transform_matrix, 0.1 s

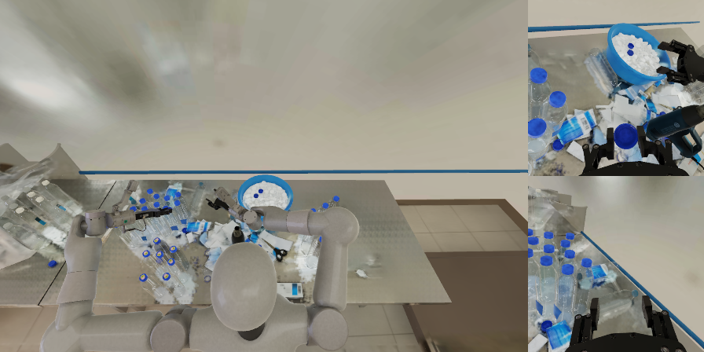R 526 193 298, 63 76 -15, 77 -58 28, 51. L 442 386 302, 55 -67 -50, -48 -74 47, 28. Camera -119 -23 1115, 69 -3 -72, -2 -100 2
right matrix: -0.131 0.766 0.629 0.526 0.292 -0.576 0.763 0.193 0.947 0.284 -0.148 0.298; gripper: 0.051
left matrix: 0.687 -0.480 0.546 0.442 0.015 -0.742 -0.670 0.386 0.727 0.468 -0.502 0.302; gripper: 0.028

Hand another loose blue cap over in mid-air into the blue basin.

right matrix: -0.228 0.800 0.554 0.494 0.277 -0.492 0.825 0.229 0.933 0.342 -0.110 0.332
left matrix: 0.670 -0.523 0.528 0.449 0.047 -0.679 -0.733 0.354 0.741 0.516 -0.430 0.345; gripper: 0.018
